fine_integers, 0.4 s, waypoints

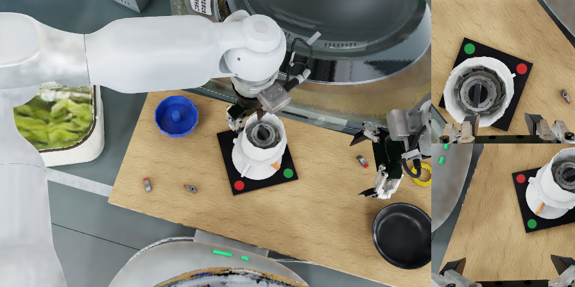R 392 -181 450, -8 24 -97, 95 32 0, 97. L 456 42 383, -2 -5 -100, -78 63 -2, 53. Camera 105 22 1264, 31 8 -95, 26 -97 0
39210,-18141,45024,-17021,-23747,-2246,9660,45558,4219,38291,13398,-27971,571,5334

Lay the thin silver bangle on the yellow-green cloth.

39207,-18148,45017,-17023,-23744,-2225,9660,47087,491,36182,12567,-28785,65,5376
